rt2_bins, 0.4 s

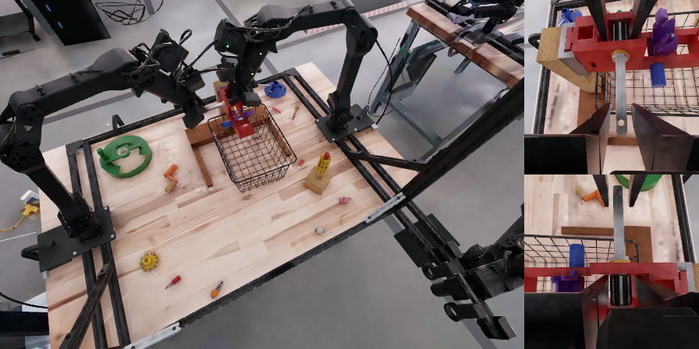R 108 -79 232, 14 46 -88, 99 -4 13, 22. L 109 10 238, 9 -58 -81, -99 4 -13, 19. Camera -445 102 774, 44 -23 -87, -46 -89 1

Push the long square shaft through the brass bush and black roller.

0 128 128 126 127 129 129 182 126 138 141 128 128 128 194
